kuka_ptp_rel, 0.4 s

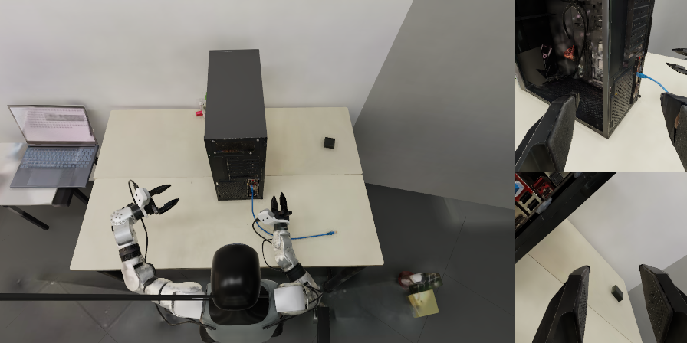R joints -16 -27 22 -24 -26 34 -12, 369 -140 152, 100 1 8, -6 -62 78, 36. L joints -40 64 11 25 -46 25 -77, 340 227 258, 56 -83 -7, -83 -56 1, 58. Camera -112 -33 1160, 51 -3 -86, -3 -100 2

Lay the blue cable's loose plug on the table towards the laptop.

R: PTP_REL {A1 10.22, A2 -4.33, A3 -17.10, A4 9.24, A5 21.98, A6 -26.04, A7 8.17}
R: GRIP(37.3)
L: GRIP(58.0)
